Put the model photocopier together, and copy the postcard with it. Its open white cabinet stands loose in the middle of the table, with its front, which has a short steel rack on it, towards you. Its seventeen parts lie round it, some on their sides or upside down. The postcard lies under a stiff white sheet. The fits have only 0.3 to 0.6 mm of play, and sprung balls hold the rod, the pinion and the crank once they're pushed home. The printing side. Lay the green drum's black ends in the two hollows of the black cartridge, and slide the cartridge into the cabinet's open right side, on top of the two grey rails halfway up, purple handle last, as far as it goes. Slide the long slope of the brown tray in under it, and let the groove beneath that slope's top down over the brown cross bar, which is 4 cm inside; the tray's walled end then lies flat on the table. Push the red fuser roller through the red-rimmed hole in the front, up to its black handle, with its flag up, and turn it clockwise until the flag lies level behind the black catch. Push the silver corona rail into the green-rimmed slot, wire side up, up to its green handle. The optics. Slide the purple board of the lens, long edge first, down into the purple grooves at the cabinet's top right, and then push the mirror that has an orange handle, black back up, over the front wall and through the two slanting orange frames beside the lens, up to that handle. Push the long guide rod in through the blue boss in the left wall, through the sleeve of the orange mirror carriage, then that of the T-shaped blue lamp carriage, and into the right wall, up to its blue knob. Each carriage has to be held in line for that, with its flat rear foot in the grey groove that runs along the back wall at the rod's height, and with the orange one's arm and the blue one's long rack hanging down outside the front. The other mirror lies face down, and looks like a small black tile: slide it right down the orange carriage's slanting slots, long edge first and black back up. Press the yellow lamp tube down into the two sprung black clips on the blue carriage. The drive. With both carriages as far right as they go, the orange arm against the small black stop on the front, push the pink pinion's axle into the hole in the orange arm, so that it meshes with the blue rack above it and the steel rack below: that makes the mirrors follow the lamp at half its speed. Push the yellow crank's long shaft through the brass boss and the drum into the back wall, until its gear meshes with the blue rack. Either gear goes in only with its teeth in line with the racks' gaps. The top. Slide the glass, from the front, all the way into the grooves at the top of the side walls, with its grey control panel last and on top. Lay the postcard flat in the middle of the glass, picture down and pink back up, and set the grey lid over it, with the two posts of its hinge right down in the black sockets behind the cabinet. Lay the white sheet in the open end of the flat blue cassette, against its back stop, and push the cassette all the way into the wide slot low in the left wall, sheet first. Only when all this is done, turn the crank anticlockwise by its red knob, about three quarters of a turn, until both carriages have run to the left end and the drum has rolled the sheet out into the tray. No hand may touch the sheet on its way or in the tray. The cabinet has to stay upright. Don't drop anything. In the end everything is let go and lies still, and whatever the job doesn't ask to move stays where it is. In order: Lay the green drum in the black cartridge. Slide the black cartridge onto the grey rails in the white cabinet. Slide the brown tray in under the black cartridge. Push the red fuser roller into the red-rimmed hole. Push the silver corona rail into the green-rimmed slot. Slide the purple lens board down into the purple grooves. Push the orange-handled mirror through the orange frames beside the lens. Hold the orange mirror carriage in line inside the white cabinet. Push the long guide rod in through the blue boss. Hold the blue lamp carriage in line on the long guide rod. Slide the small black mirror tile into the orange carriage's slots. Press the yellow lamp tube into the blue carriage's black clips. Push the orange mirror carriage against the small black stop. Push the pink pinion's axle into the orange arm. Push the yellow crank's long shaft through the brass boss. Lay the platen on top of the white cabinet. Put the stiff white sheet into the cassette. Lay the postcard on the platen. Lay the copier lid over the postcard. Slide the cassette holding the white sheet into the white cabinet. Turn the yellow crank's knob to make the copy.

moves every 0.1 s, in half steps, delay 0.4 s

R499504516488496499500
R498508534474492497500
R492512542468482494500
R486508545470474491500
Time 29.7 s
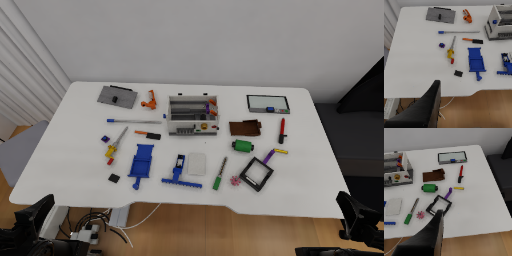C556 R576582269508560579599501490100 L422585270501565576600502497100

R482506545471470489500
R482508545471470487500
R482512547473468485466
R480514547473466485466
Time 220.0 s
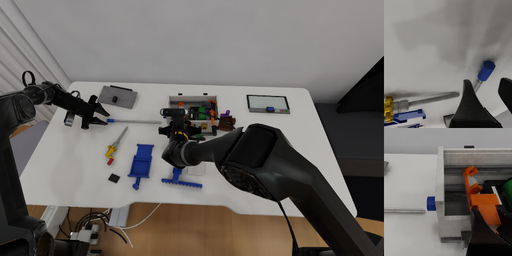C556 R489642354501550587600496501020 L408663365550586510504486599036

L509516516
L507510516506500502500
L505504516506500502500
L503502514
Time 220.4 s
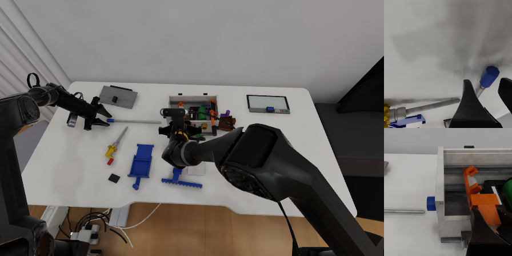C556 R489642354501550587600496501020 L409665365549586510504486599036

L503502514
L503502512
L503502512
L502502510
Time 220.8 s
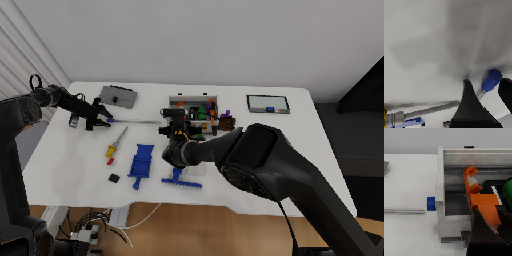C556 R489642354501550587600496501020 L409666366550586510504486599036

L502502508
L500502504
hold
hold
hold
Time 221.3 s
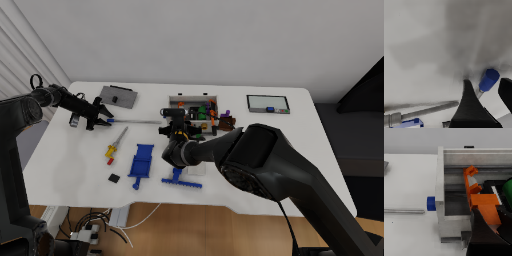C556 R489642354501550587600496501020 L410666367549586511505485599036

L500502500500500500464
L500502500500500500464
L500500500500500500480
L500498500500500500487
L500498500500500500487
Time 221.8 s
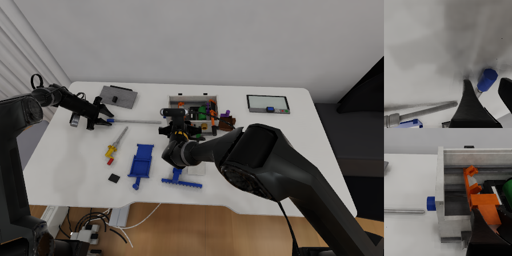C556 R489642354501550587600496501020 L410667367549586512505484599028

L500498500500500500487
L500498500
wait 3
L500470496
L498442494
L499414476498498498490
L496396460500498496490
L499392440498496494490
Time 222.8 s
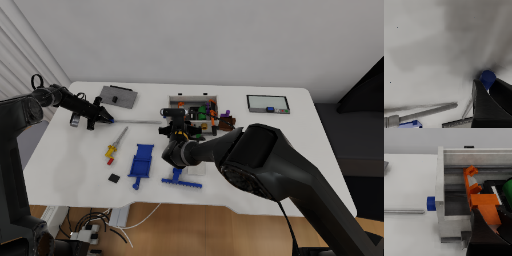C556 R489642354501550587600496501020 L410667367549586512504484599014

L497396430498494494490
L504426448498496494490
L511454469
L515474483
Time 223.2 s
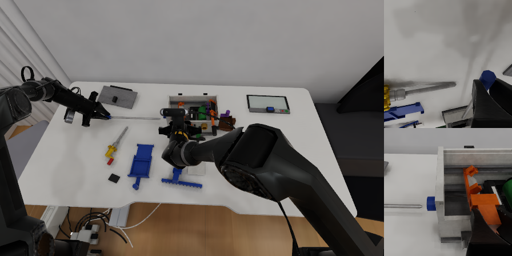C556 R489642354501550587600496501020 L410655364548587513504483598014

L515480485
L516480489
L516480493
L512482495
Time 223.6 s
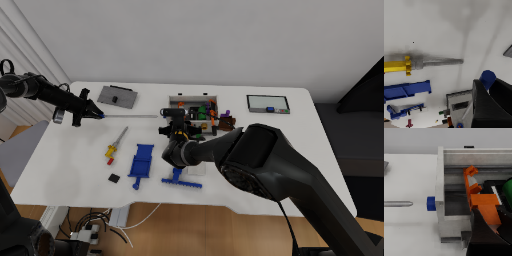C556 R489642354501550587600496501020 L411645357549586514501484599014

L508486498
L504488498
L504488498
L504488498
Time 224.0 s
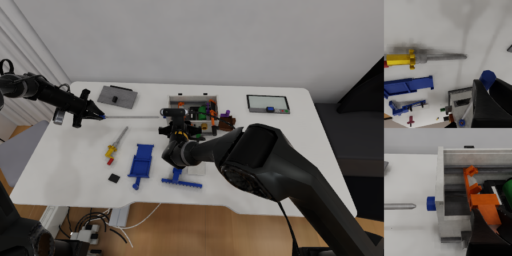C556 R489642354501550587600496501020 L413643355550586513501485599014

L504488500
L502490500
L502494500
L502496498
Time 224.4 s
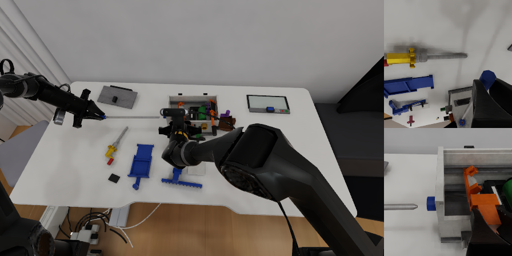C556 R489642354501550587600496501020 L413643355550586513501485599014

hold
hold
hold
hold
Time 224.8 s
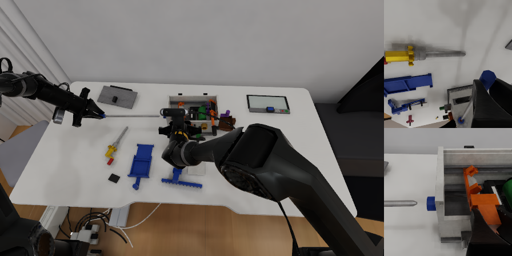C556 R489642354501550587600496501020 L413642356550586514501484599014

L508498498
L514498495
L520498495
L520498497
L512498501
L508500504
L510500506
L516500505
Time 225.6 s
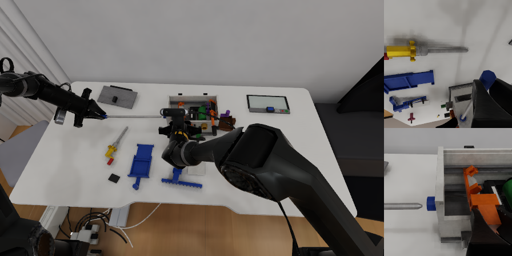C556 R489642354501550587600496501020 L415641354551585513502484599014

L522502505
L520504505
L520504503
L520504503
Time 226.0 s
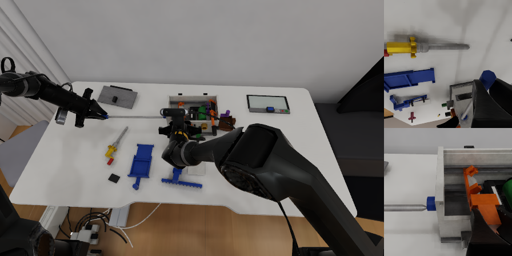C556 R489642354501550587600496501020 L416641354550585513502484599014

L520504503
L520504503
L520504503
L518504501
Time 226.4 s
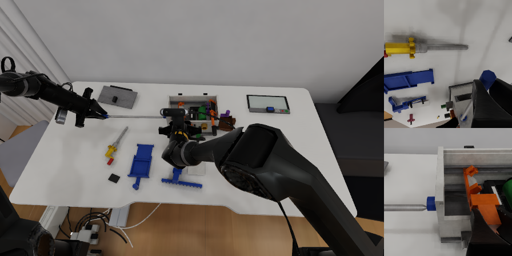C556 R489642354501550587600496501020 L416641354549586514502483599014

L518502501
L518500499
L518500497
L516500497
L518500497
L516500497
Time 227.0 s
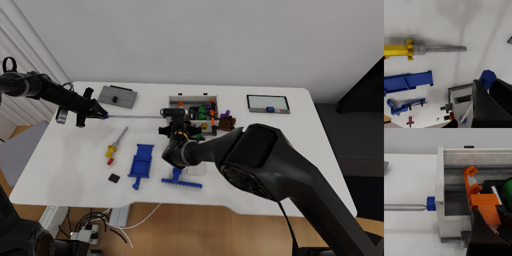C556 R489642354501550587600496501020 L416641355548586515502482598014

L516500497
L516500497
L516500497
L516500497
L506500498
L498502500
L490502500
L486502501
L482502501
L476502499
L470502499
L466500500
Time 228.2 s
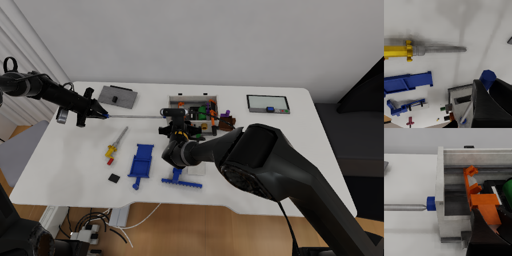C556 R489642354501550587600496501020 L416642355548586514502482598014

L464500502
L464500500
L466502500
L466504500
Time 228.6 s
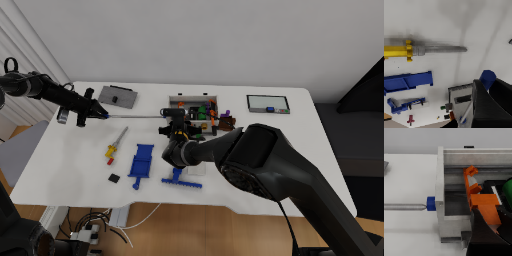C556 R489642354501550587600496501020 L416642356550585513502484599014

L464504502
L464504502
L470502499
L478502497
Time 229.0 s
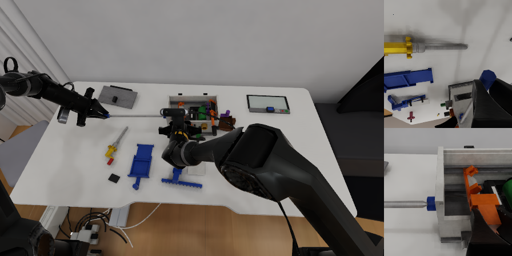C556 R489642354501550587600496501020 L417642356552585512502484599014

L488502499
L496502498
hold
hold
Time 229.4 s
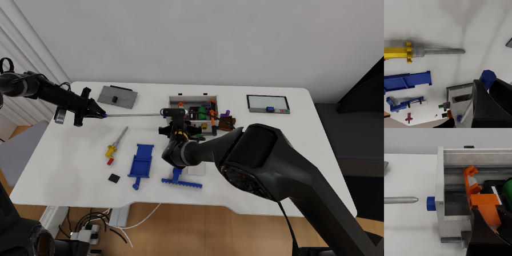C556 R489642354501550587600496501020 L414642356551585514500484599014

hold
hold
L506498498498496504490
L510496494498494508490
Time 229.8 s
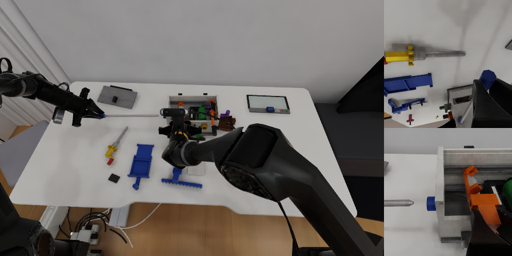C556 R489642354501550587600496501020 L413642356550585514501484599014

L510496494498494508490
L514492501500494506490
L516492505502496504490
L512494505
L506494506
L502494506
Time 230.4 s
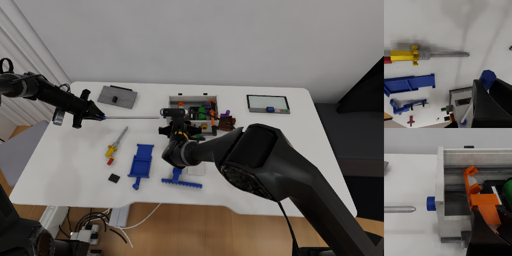C556 R489642354501550587600496501020 L414642354548587512500486599014

L502492506
L502492506
L502492506
L502494506
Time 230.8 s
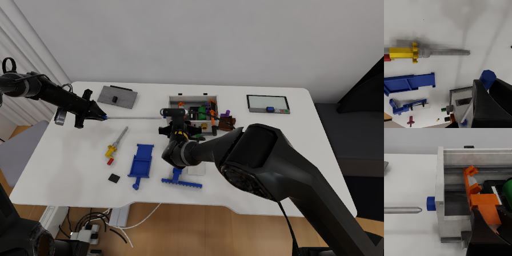C556 R489642354501550587600496501020 L415643354548587512501486599014

L502496504
hold
hold
hold
hold
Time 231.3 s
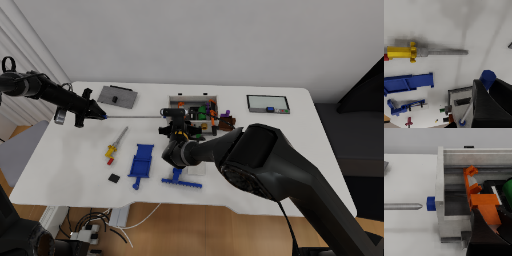C556 R489642354501550587600496501020 L415642355547587514500485599014

L500500504
L500500504
L500500504
L500500504
L500500504
L500500504
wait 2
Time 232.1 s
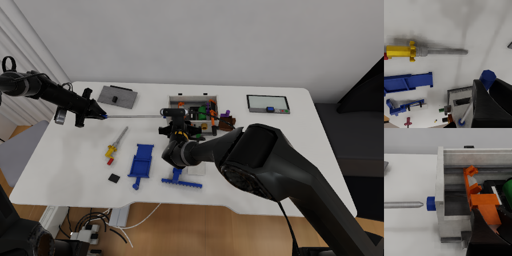C556 R489642354501550587600496501020 L415642355547587514499485599014

hold
hold
hold
hold
hold
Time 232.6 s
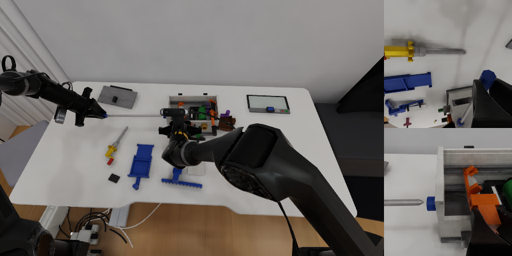C556 R489642354501550587600496501020 L415642355546587514499484599014

hold
hold
hold
hold
L498502500
L498504502
L498504500
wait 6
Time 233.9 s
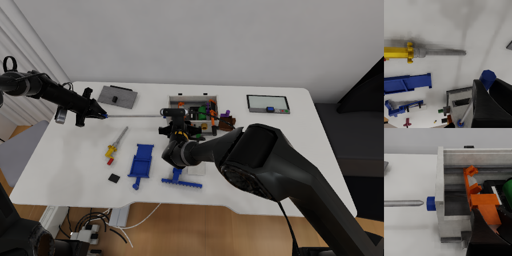C556 R489642354501550587600496501020 L415642355547587514499485599014

hold
hold
hold
hold
hold
L500498498
L498498496
L498498496
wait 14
L506500502
L512500501
L512500501
L514500501
L518500503
L522500505
L522502505
L520502505
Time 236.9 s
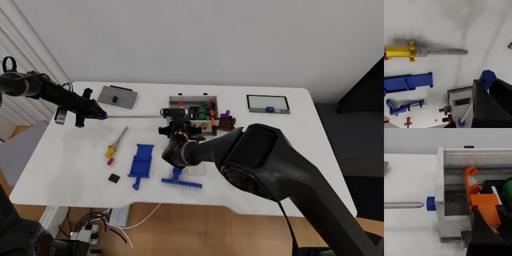C556 R489642354501550587600496501020 L415642355547587514499485599014

L518502507
L518504507
L518504507
L518504507
